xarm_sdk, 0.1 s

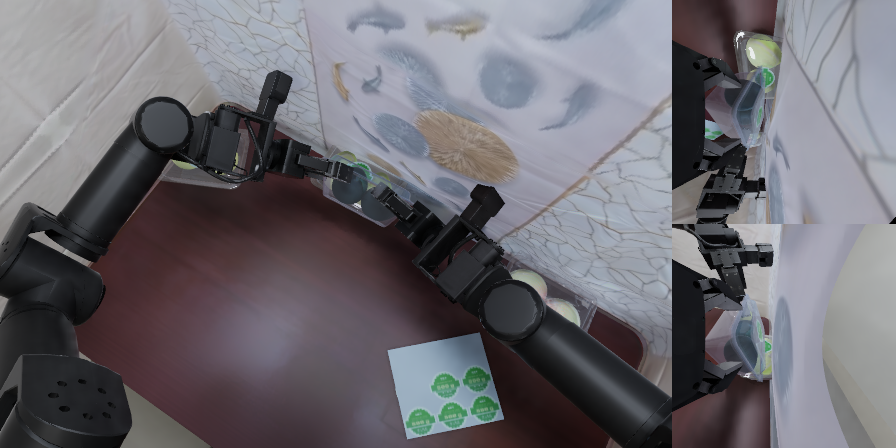R 503 148 184, 36 77 -53, 14 -61 -78, 80. L 495 250 190, 43 -72 -54, -8 -63 78, 79. Camera 178 53 980, 28 18 -94, 53 -85 0
right.set_servo_cartesian([503.1, 147.7, 184.0, -124.2, -18.9, -12.6])
right.set_gripper_position(636)
left.set_servo_cartesian([494.9, 250.0, 190.2, 124.8, -18.9, 17.9])
left.set_gripper_position(632)

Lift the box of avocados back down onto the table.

right.set_servo_cartesian([496.4, 157.3, 191.8, -122.7, -18.8, -11.9])
right.set_gripper_position(614)
left.set_servo_cartesian([491.9, 240.5, 194.1, 123.5, -18.7, 17.5])
left.set_gripper_position(612)
